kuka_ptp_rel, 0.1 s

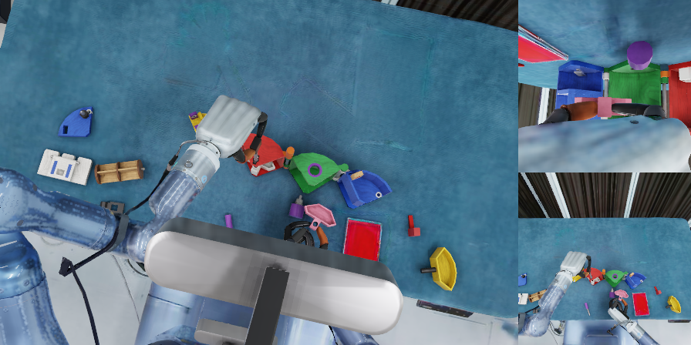R joints 19 -102 1 -86 -108 62 -112, 315 -103 87, 87 -25 -42, 26 96 -4, 14, tips 4 103 105, -8 118 132, -13 79 74, -29 85 66, -47 88 59. L joints -91 -58 -7 -125 -5 64 29, 420 51 263, -9 -49 -87, 98 -21 2, 23, tips -3 103 111, 15 126 134, 23 76 92, 36 81 76, 55 87 71. Camera 216 -5 1103, 18 4 -98, 23 -97 0

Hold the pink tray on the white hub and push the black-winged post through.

R: PTP_REL {A1 0.97, A2 -1.67, A3 1.35, A4 -0.04, A5 1.38, A6 -1.57, A7 -1.76}
R: GRIP(0.0)
L: GRIP(0.0)
